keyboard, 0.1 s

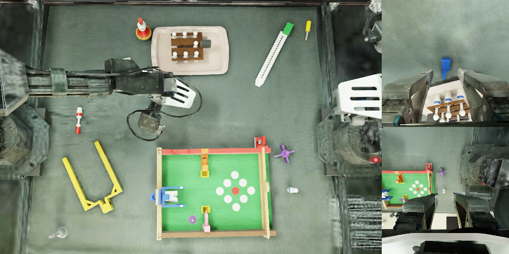R 293 521 117, -1 100 -1, 100 1 1, 23. L -36 819 259, 11 96 24, -92 1 40, 37. Camera 858, 2 98 18, 100 -2 0

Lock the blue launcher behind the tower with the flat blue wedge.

R> x1
